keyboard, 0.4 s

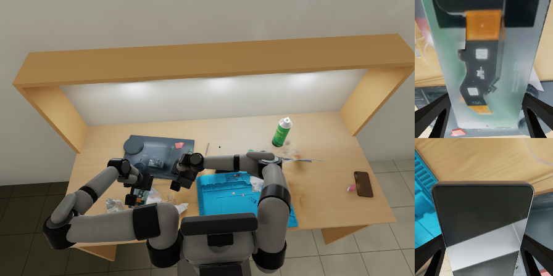R -114 1089 501, 6 100 6, -93 3 37, 75. L -310 1039 433, 1 99 14, -99 -1 15, 73. Camera 1174, -1 83 55, 100 1 0

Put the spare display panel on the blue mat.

R> a36 f37 w60 q10 x11 L> a3 s3 x11
